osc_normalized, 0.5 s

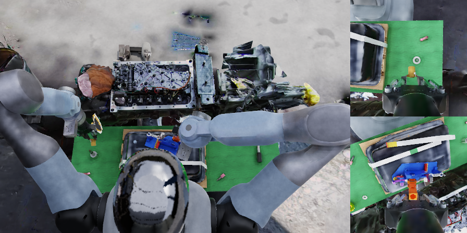R 320 -50 704, 30 15 -94, 25 94 22, 22. L 314 333 591, -10 -8 -99, -10 99 -7, 30. Camera -28 -38 1726, 38 1 -92, 6 -100 1

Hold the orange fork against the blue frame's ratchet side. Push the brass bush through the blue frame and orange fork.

[0.000, 0.000, 0.000, 0.000, 0.000, 0.000, 1.00, -0.053, -0.237, 0.144, -0.094, 0.008, 0.565, 1.00]
